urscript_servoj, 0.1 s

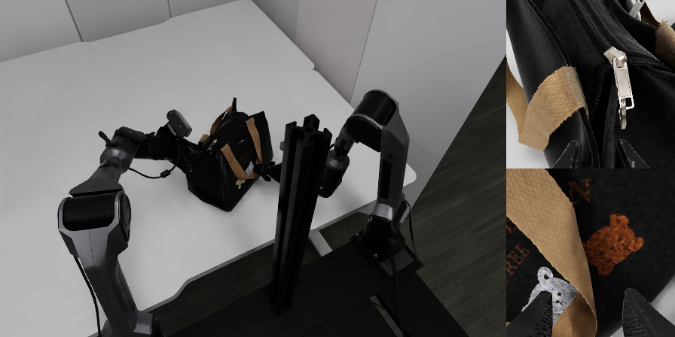R joints 26 104 -16 4 -56 44, 313 -139 74, 79 41 -45, 2 -76 -65, 38. L joints -20 105 -76 -57 47 101, 378 30 175, 18 -73 -66, -98 -12 -13, 17. Camera -274 186 937, 55 -28 -79, -45 -89 0
servoj([0.4602, 1.8208, -0.2872, 0.0718, -0.9852, 0.7649]) # right
rq_move(158) # right
servoj([-0.3572, 1.8243, -1.3283, -0.9873, 0.8266, 1.7650]) # left
rq_move(211) # left

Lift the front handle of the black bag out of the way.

servoj([0.4503, 1.8512, -0.3309, 0.0585, -0.9818, 0.7655]) # right
rq_move(255) # left
